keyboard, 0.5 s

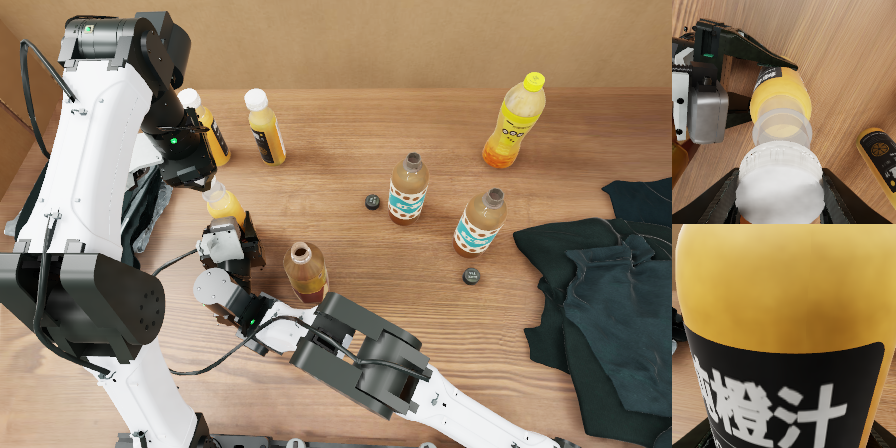R -231 685 355, -13 5 99, 99 -2 13, 52. L -235 524 349, -1 100 4, -36 -4 93, 38. Camera 752, -5 89 45, 100 6 0

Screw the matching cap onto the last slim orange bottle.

R> x19 L> d1 f21 s1 k3 x10
